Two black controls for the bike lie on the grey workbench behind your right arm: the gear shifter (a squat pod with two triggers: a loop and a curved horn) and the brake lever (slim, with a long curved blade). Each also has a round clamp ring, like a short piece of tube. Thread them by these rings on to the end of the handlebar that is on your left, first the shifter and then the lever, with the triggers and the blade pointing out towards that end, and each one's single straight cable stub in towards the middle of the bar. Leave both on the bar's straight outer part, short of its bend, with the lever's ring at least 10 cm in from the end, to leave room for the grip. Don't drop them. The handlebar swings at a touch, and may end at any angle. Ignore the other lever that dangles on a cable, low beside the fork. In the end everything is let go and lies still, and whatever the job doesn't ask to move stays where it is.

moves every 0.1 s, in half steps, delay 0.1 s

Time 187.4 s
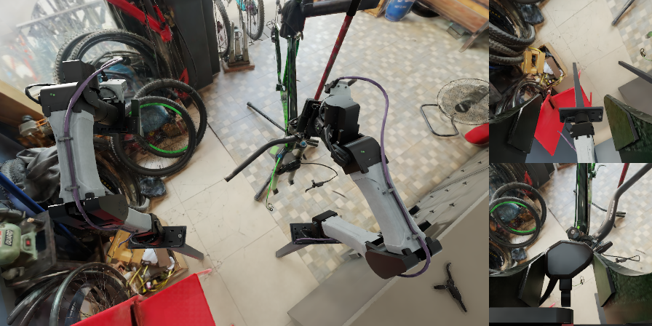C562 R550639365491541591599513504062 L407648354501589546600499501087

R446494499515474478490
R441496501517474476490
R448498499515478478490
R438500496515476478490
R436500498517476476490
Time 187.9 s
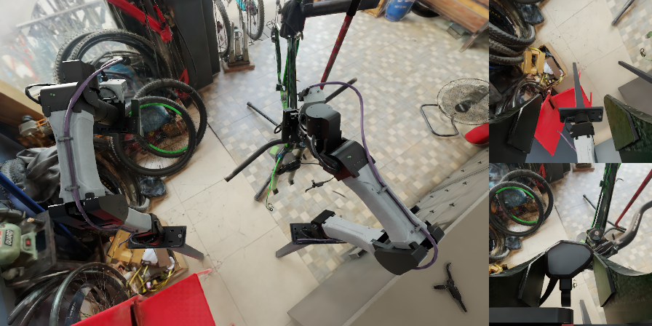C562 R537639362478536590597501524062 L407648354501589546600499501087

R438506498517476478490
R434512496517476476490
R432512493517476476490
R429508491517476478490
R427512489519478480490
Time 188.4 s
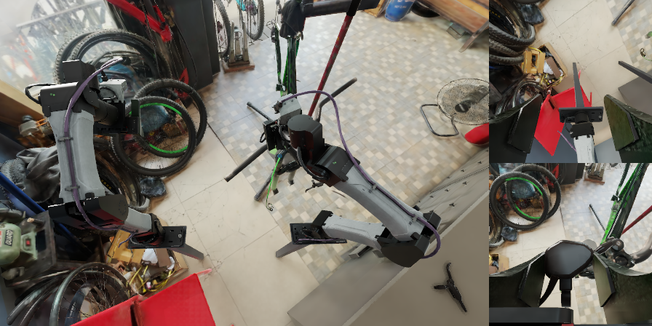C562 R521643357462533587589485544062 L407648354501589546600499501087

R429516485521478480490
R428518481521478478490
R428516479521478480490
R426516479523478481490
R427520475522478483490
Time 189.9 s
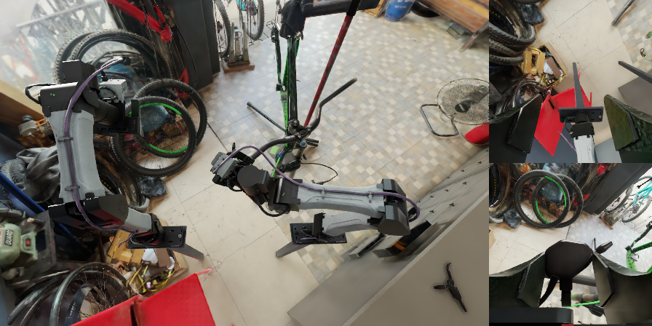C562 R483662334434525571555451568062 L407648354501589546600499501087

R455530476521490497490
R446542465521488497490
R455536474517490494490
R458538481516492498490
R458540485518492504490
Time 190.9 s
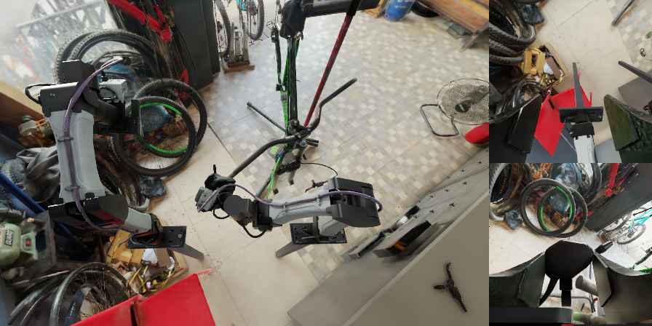C562 R470680325425515565546441567062 L407648354501589546600499501087

R478518511509494507490
R484510518507496507490
R485504520505494509490
R483506520505494507490
R486514518503492504490
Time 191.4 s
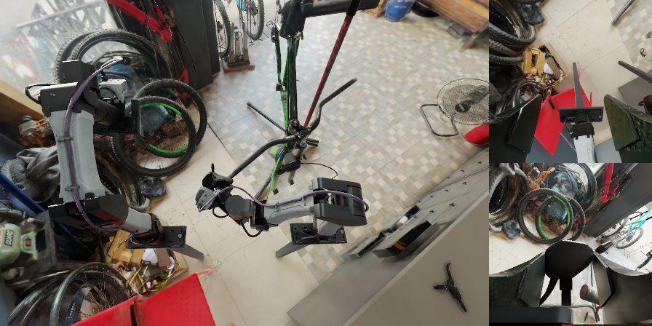C562 R468682328425509566550443565062 L407648354501589546600499501087

R486516516504492502490
R486516516504492502490
R486516516504492502490
R487514510504492501490
R487512504504492499490
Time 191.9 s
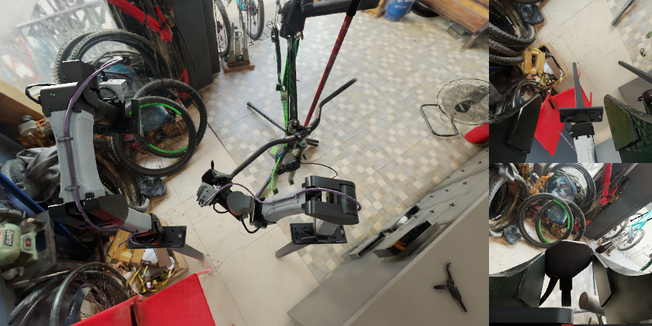C562 R467683332424506565551445565062 L407648354501589546600499501087

R490510501504492497490
R490510501504494497490
R492514501505494495490
R492514501503494494490
R494512501503496494490
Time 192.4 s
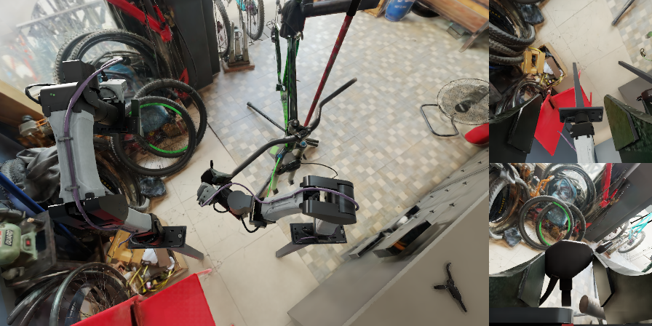C562 R466684332423506563550444566062 L407648354501589546600499501087

R496506501
hold
hold
hold
hold
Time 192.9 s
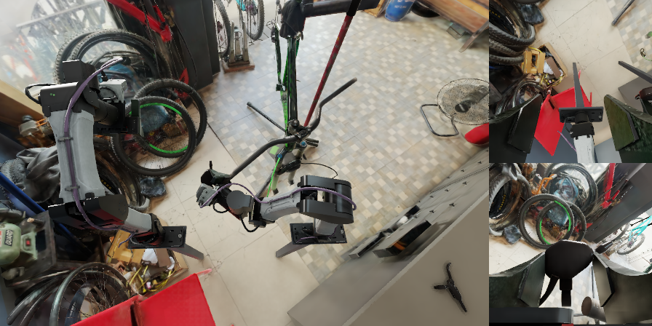C562 R466685332422507563548442566062 L407648354501589546600499501087

hold
R506500503498504498490
R509504505497508496490
R511504505497510496490
R515506506495512491490
R519508508493516489490
R517504506493516491490
R513494506495514495490
R509484505496512501490
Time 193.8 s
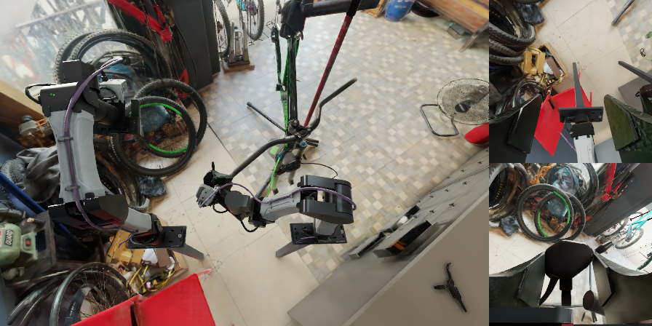C562 R468689333425514565546440565062 L407648354501589546600499501087

R505476505498510504490
R503474504499510506490
R503472504499508506490
R502474502499506506490
R500478500499504506490
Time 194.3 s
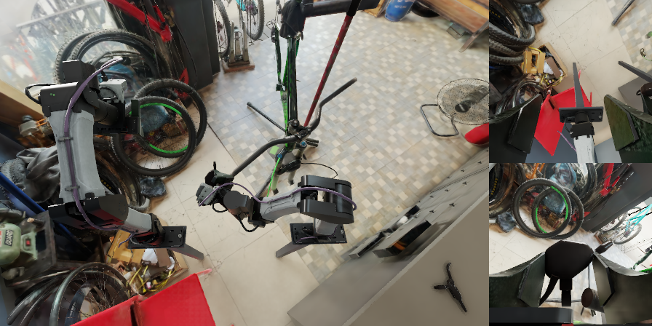C562 R469688334428514568548440564062 L407648354501589546600499501087

R498484498
R498496498
hold
hold
hold
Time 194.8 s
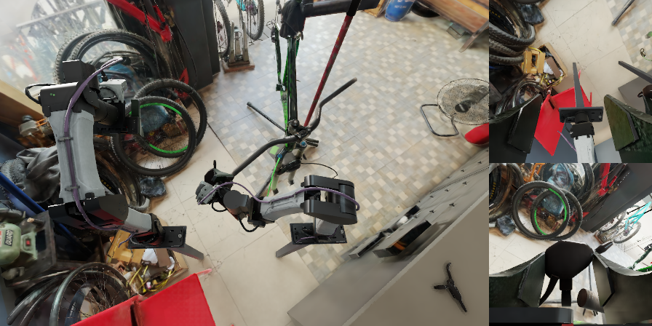C562 R469686334429512569551441563062 L407648354501589546600499501087

hold
R508502503500504500490
R513502506500508500490
R521502511500514500490
R525502511500516500490
R521502509500512498490
R515502506500508498490
R512502503
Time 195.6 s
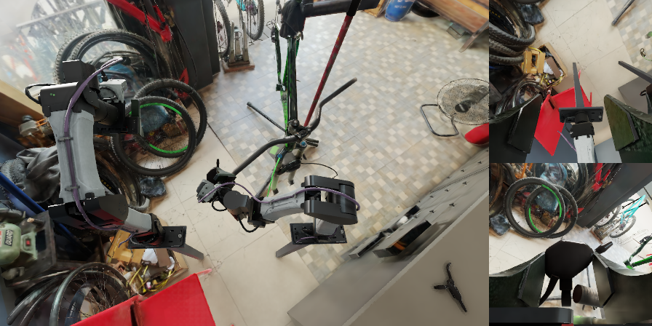C562 R472685335433512574555441559062 L407648354501589546600499501087

R510504503
R508504501500504500490
R508504501
R506498503
R504492502504502502490
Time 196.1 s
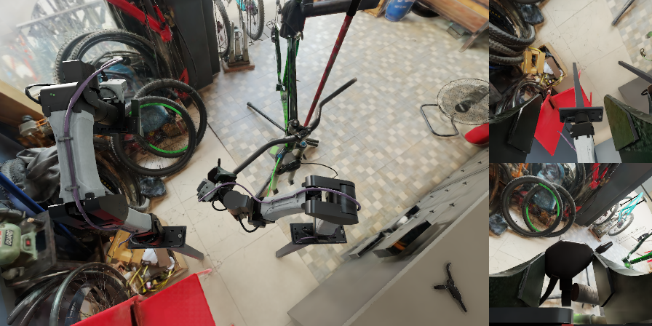C562 R472685336435512575556441558062 L407648354501589546600499501087

R502488502505500505490
R500484502505500505490
R500480502507500507490
R500478502509500507490
R498474504509500507490
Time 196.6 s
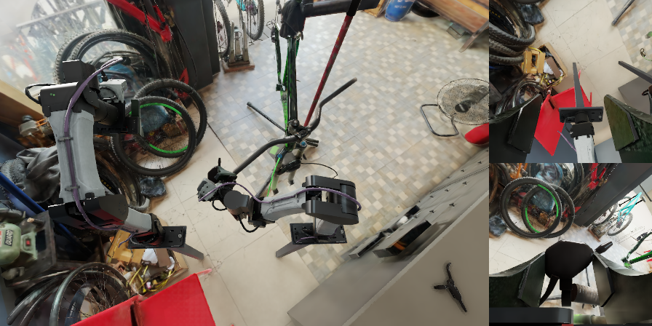C562 R472684336435510576558442557062 L407648354501589546600499501087

R498474502509498507490
R498480502507498505490
R500482502507498505490
R500482502507498505490
R500482502507498505490
R498484500507498505490
R500482502507498505490
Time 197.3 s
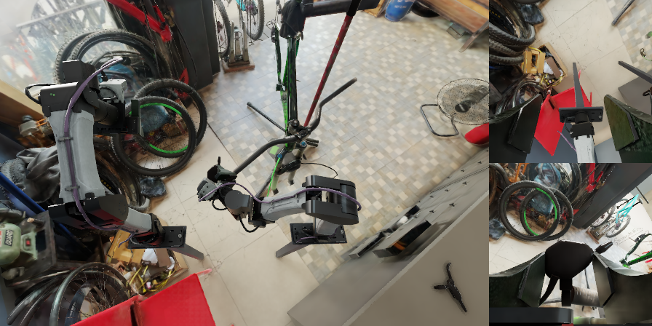C562 R472683336435508576558441556062 L407648354501589546600499501087

R498482502505498505490
R498482502505498507490
R496484501503498506490
R496484499503500506490
R496484499503500506490
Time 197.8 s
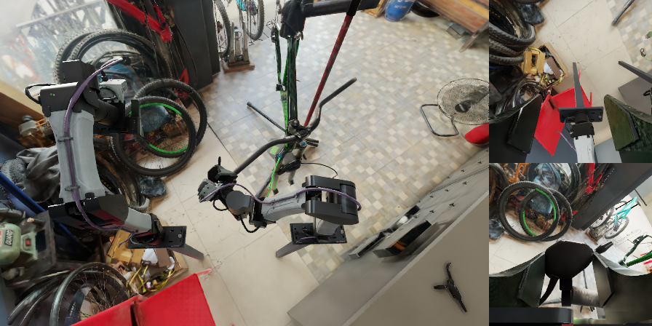C562 R473683336435507575558440556062 L407648354501589546600499501087

R496484501503500506490
R496484501503500506490
R496486501
R496486501
R498484504499502510490
R501482506496504514490
R503480508490504519490
R505480509485504524490
R507478509480504530490
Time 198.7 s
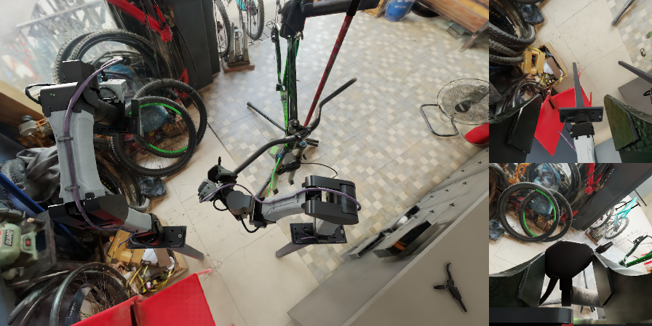C562 R473682336435506575559442556062 L407648354501589546600499501087

R511478509478506531490
R513478510476504533490
R517480510474504533490
R519482510474504533490
R519484510474504531490
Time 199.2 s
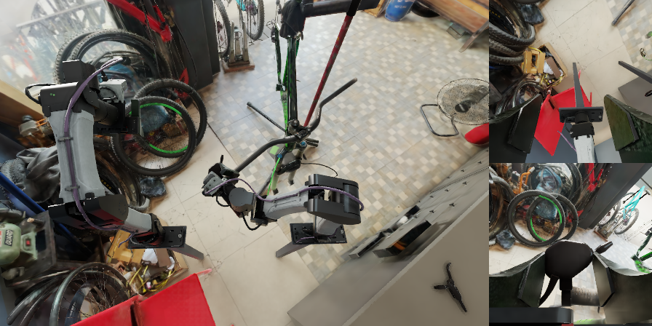C562 R474681338437504577569459559062 L407648354501589546600499501087

R521486513474502529490
R523488513474502529490
R524492515474500527490
R524494515477498525490
R524498515479498522490
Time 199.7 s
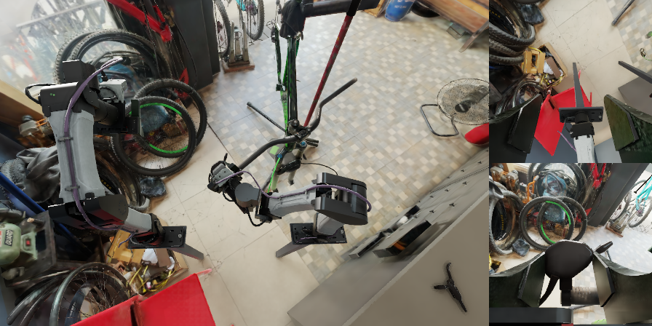C562 R478679341437504577574473562062 L407648354501589546600499501087

R523500511480496518490
R517504506482496514490
R515506506482496512490
R517506506485496510490
R519508508485496508490
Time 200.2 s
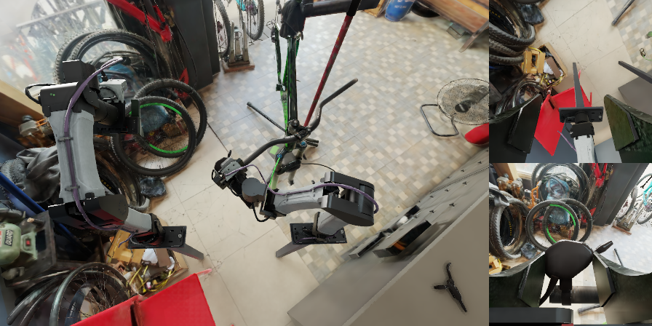C562 R481678344436503577575481563062 L407648354501589546600499501087

R516508504485496506490
R508510499485496506490
R505510495487496504490
R504510497487498504490
R504510497487498504490
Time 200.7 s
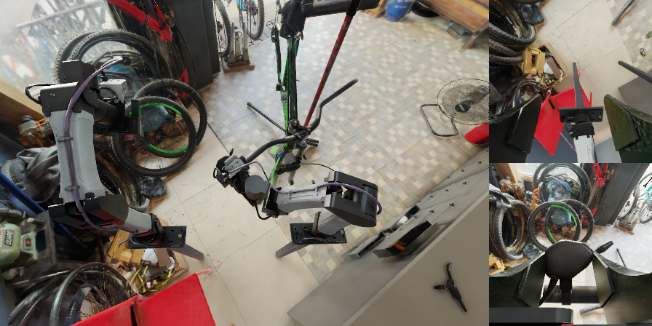C562 R482678345436502577575482564062 L407648354501589546600499501087

R506510497487498504490
R505510495488498502490
R503510494490498501490
R501510496494500499490
R500510498
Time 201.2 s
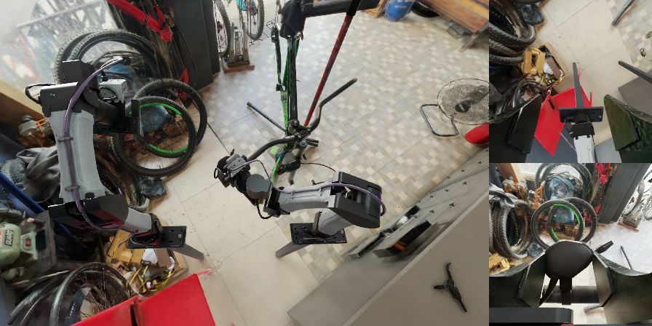C562 R483678345435504576575486565062 L407648354501589546600499501087

R498510498
R498508498
R498510498
R498508498
R498508498
R500508500
R500508500
R500508500
R500508500
R503510506495500493490
R505510511489502491490
R508514517482502482490
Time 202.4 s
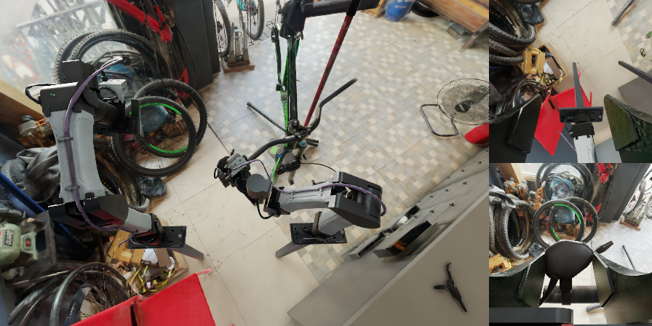C562 R483678345436506576576489564062 L407648354501589546600499501087

R511518524475502475490
R515524528468502468490
R518526531464502463490
R521530529461502461490
R527532526459500461490
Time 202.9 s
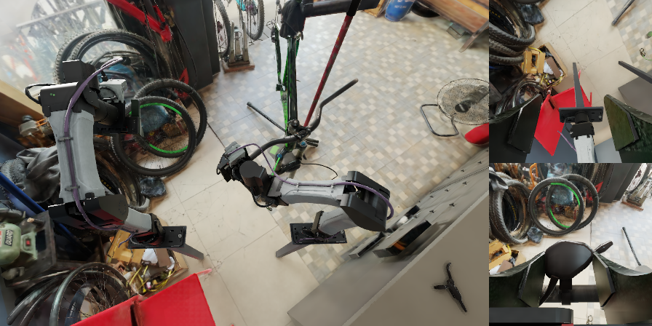C562 R485680351440527575576489564062 L407648354501589546600499501087

R531534522459500461490
R533536522459500459490
R534542520459502457490
R534548520457502456490
R538550517455502454490
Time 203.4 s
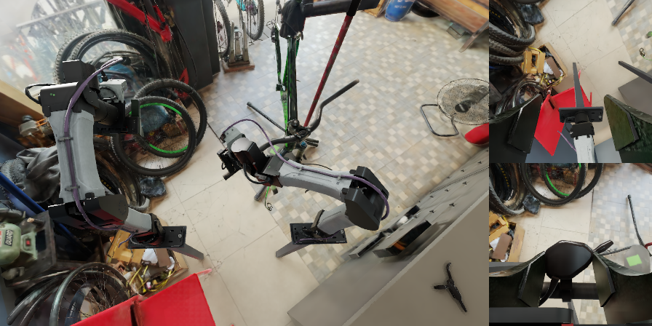C562 R489683358450556566575490565062 L407648354501589546600499501087

R544552516455500454490
R549556510453500454490
R554556505454500452490
R556558501452500450490
R561560496450498449490
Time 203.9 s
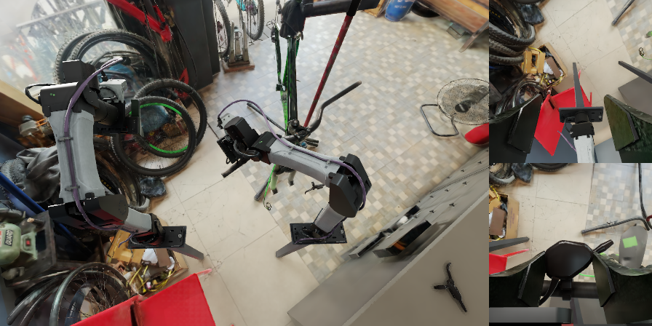C562 R493686365464577553576491564062 L407648354501589546600499501087

R567560492448498447490
R574560487446496447490
R577562481444496445490
R580560476443496444490
R584560470441496444490
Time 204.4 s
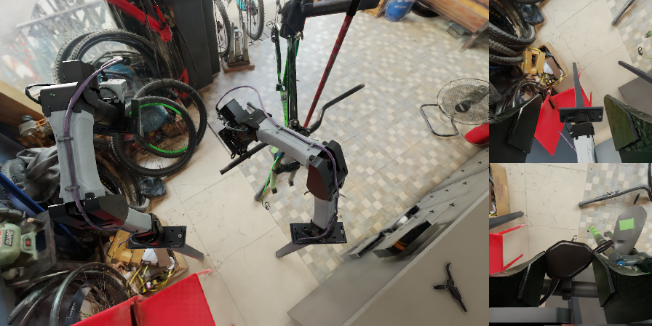C562 R497689371479590538577491564062 L407648354501589546600499501087

R589560465439494444490
R592554461442494446490
R590548459446494451490
R580544454453494458490
R576540455458494464490
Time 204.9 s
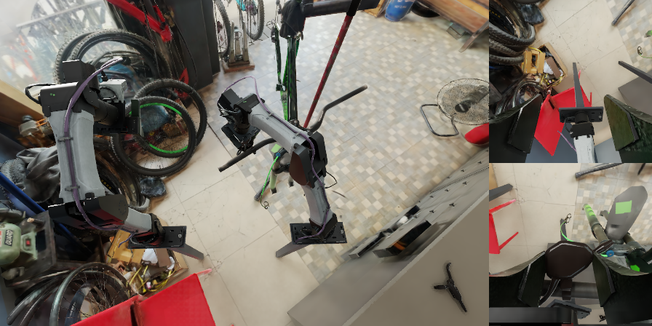C562 R504692375493597524576490564062 L407648354501589546600499501087

R572538457462492469490
R572538459464492469490
R564538456465492471490
R560538457465492471490
R560538457465492471490
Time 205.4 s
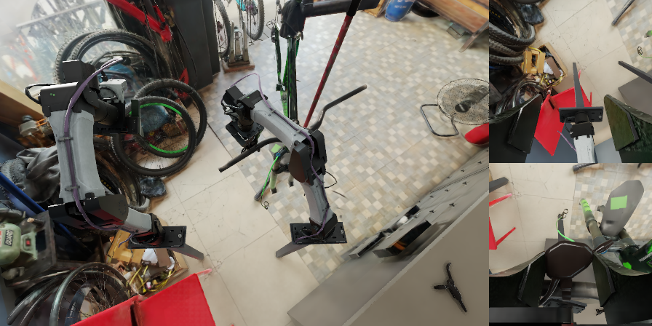C562 R507692376495597522576489565062 L407648354501589546600499501087

R562536459467494472490
R563536462467494474490
R558536459467494474490
R552536456467494474490
R550536454467494474490
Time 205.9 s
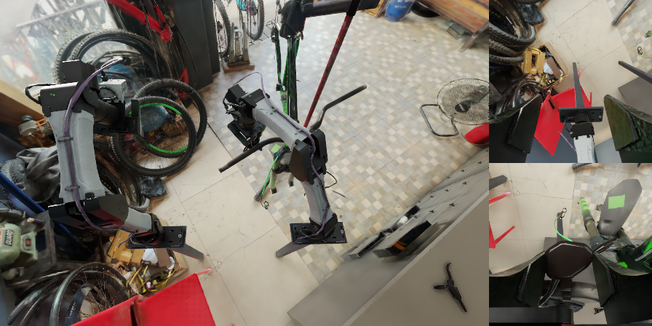C562 R509692377495598522575490565062 L407648354501589546600499501087

R548536454467494474490
R548536454469494474490
R548536454469494474490
R546536453469496476490
R546534455471496476490
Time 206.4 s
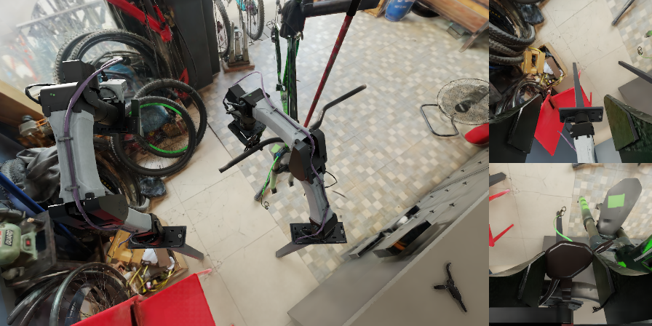C562 R509692377496598519574490566062 L407648354501589546600499501087

R543532459473498476490
R538528467478498481490
R534522474484500484490
R529520479486500486490
R529520479486500486490
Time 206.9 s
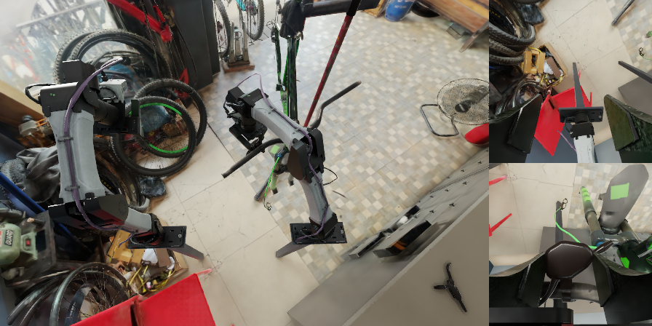C562 R511694374500599513573491568062 L407648354501589546600499501087

R527520481488500486490
R524518485489500489490
R522516489491500491490
R519514490493500491490
R517514492495500491490
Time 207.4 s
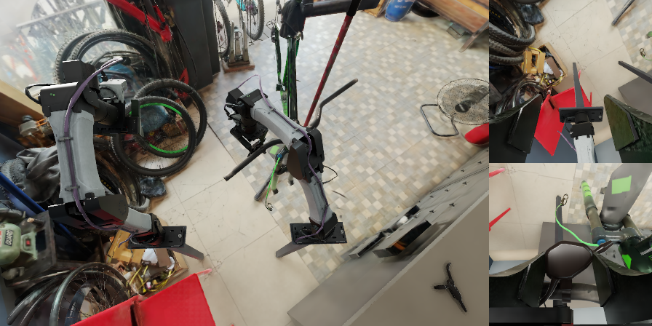C562 R513695373502599510573491568062 L407648354501589546600499501087

R517514492495500491490
R517514494495500493490
R517514492495500493490
R515512494495500493490
R515512494495500493490
R515512494495500493490
R515512494495500493490
R515512494495500493490
R515512494495500493490
R515512494495500493490
R515512494495500493490
R511508495497500496490
R504502499498500498490
R504502499498500498515
R504502499498500498515
R504502499498500498514
R501492496
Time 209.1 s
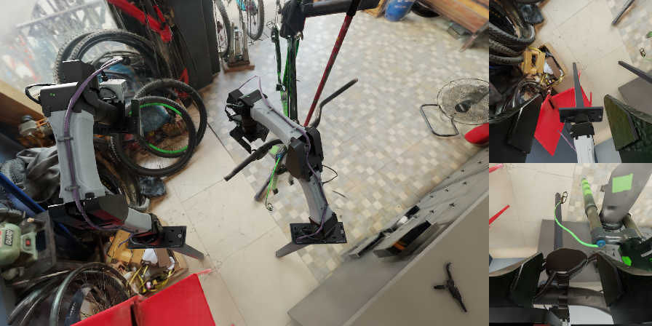C562 R514698373504600507573492568075 L407648354501589546600499501087

R495480493
R495480493
R497480494
R496458499509502507500
R494434503517500512500
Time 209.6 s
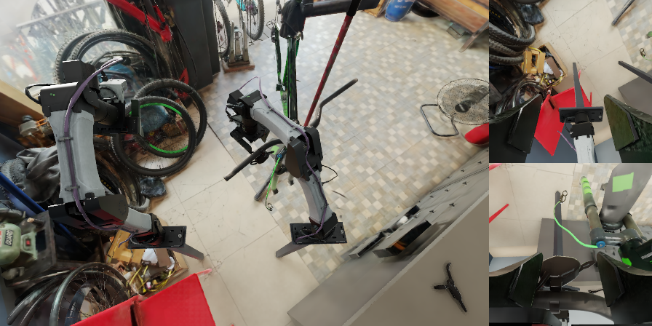C562 R514697373504600508573492568075 L407648354501589546600499501087

R491396507526500521500
R491362509535498529500
R499338510542500534500
R507328511546502538500
R528334518546510538500
